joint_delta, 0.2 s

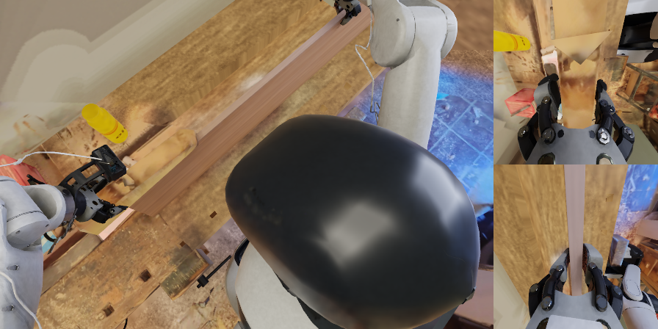R joints -124 59 66 -52 106 51 47, 422 -663 231, 0 -30 -95, -100 1 0, 21. L joints 127 38 -146 -94 -18 -56 -63, 429 210 298, 7 -34 -94, -100 0 -8, 61. Camera 118 73 951, 22 -21 -95, -70 -71 0

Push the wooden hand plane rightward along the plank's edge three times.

R500500500500500500500479 L495499497501499501501459
